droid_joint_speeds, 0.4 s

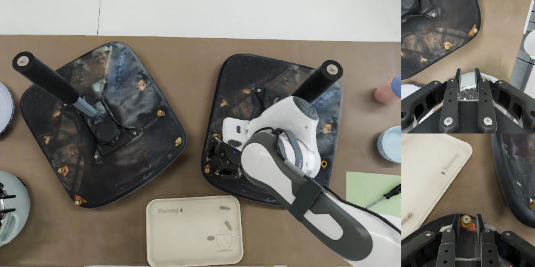R joints -3 20 30 -111 35 118 -116, 467 -24 98, -36 54 -76, 83 55 0, 27. L joints 1 -33 0 -133 -1 100 91, 377 439 273, 0 -1 -100, -100 -7 0, 26. Camera 450 15 874, 15 -1 -99, 1 -100 1

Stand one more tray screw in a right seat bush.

[0.20, -0.20, -0.03, 0.02, -0.49, -0.12, 0.81, 0.70, 0.00, 0.00, 0.00, 0.00, 0.00, 0.00, 0.00, 0.71]
